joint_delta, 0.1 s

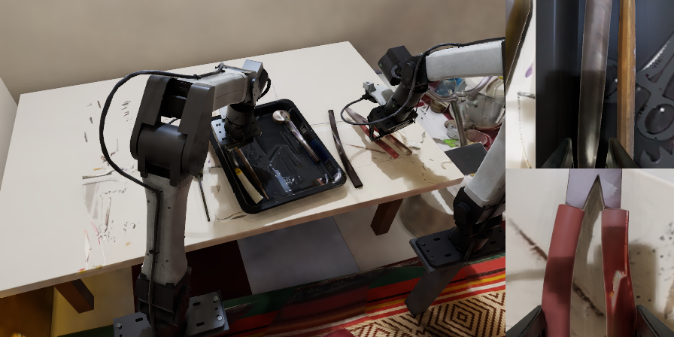R joints 6 93 57 -40 -2 -8, 324 -282 57, 24 6 -97, 24 -97 0, 50. L joints -36 114 87 -51 -14 -43, 368 106 75, 31 8 -95, 15 -99 -3, 21. Camera -296 232 743, 64 -17 -75, -27 -96 -1

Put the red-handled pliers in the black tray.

R631480561471543645483 L594369386528538626499
